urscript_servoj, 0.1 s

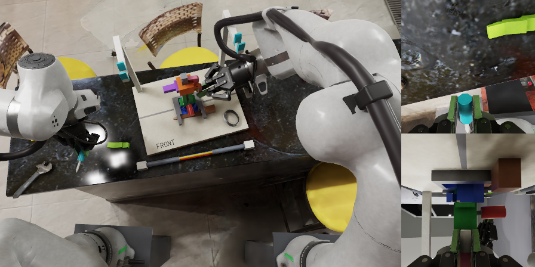R joints 20 34 -8 -113 76 104 37, 494 30 105, -27 88 -40, -96 -29 1, 12. L joints -22 -15 34 -160 20 129 5, 287 377 105, -30 7 -95, -15 -99 -3, 16. Camera 75 5 917, 32 2 -95, 4 -100 -1
servoj([0.3472, 0.5935, -0.1381, -1.9650, 1.3252, 1.8104, 0.6395]) # right
rq_move(218) # right
servoj([-0.3756, -0.2681, 0.5856, -2.7893, 0.3464, 2.2429, 0.0824]) # left
rq_move(208) # left

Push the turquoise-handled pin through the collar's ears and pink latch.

rq_move(255) # right
servoj([-0.4300, -0.3948, 0.4997, -2.8370, 0.4024, 2.1733, 0.1459]) # left
rq_move(254) # left
